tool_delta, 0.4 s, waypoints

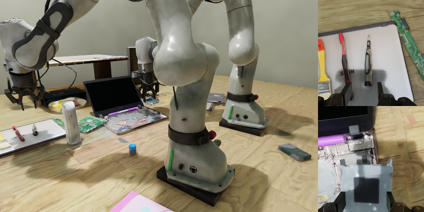R -56 353 1147, 10 99 7, 84 -12 53, 63. L -563 280 826, -16 95 25, 83 0 55, 42. Camera 437, 0 32 95, 100 0 0

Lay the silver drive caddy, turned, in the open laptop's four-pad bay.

R514473541498502486460 L500500500500500500499
